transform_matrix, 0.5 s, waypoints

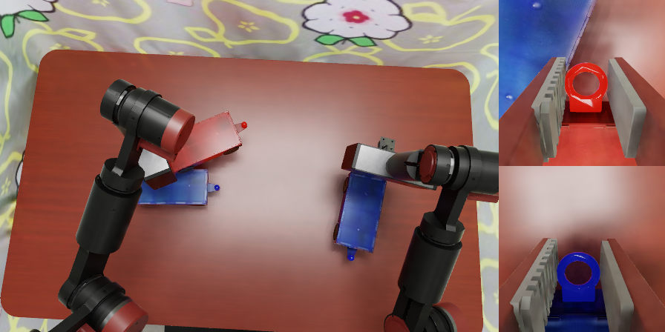R 426 -246 64, 17 -6 -98, -27 -96 1, 21. L 441 179 96, -4 8 -100, 92 39 0, 21. Camera 294 2 805, 18 0 -98, -1 -100 0
right matrix: 0.947 -0.272 0.169 0.426 -0.266 -0.962 -0.055 -0.246 0.178 0.007 -0.984 0.064; gripper: 0.021
left matrix: -0.384 0.923 -0.036 0.441 0.919 0.386 0.081 0.179 0.089 -0.002 -0.996 0.096; gripper: 0.021

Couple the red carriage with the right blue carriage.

right matrix: 0.976 -0.126 0.176 0.421 -0.123 -0.992 -0.030 -0.237 0.178 0.007 -0.984 0.064; gripper: 0.000
left matrix: -0.345 0.938 -0.033 0.437 0.934 0.346 0.083 0.154 0.089 -0.002 -0.996 0.097; gripper: 0.000
